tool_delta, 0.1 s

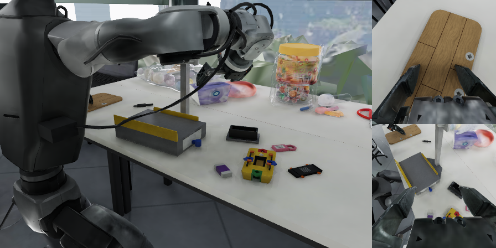R 70 174 676, -31 67 68, 91 0 42, 85. L -371 340 1027, 16 77 62, 97 -1 -23, 69. Camera 359, 0 38 92, 100 0 0

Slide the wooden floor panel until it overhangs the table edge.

R498501498499499501501 L483484490499497502501
